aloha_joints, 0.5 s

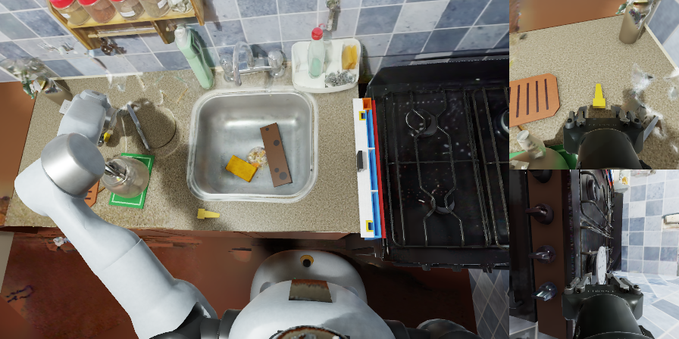R joints -155 50 78 91 -40 33 36, 180 -639 434, 96 0 -29, 29 0 96, 30. L joints 127 56 -13 -64 146 12 -32, 532 699 440, 12 49 -86, 97 -25 0, 54. Camera 148 7 1363, 26 16 -95, 3 -99 -16
[2.213, 0.969, -0.227, -1.110, 2.553, 0.201, -0.562, 0.53, -2.699, 0.870, 1.355, 1.591, -0.702, 0.582, 0.633, 0.29]

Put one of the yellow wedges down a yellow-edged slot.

[2.302, 0.961, -0.232, -1.026, 2.516, 0.224, -0.548, 0.12, -2.699, 0.870, 1.355, 1.591, -0.702, 0.582, 0.633, 0.28]
